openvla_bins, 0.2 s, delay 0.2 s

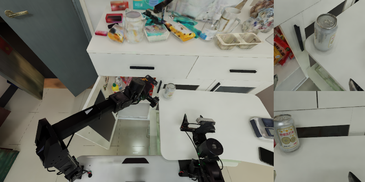R 309 142 615, 6 -74 66, 99 10 2, 88. L 84 10 633, 64 -11 76, 64 63 -44, 87. Camera 993, 0 -55 -83

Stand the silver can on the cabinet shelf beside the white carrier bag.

128 128 128 128 128 128 255 144 127 136 128 128 128 255
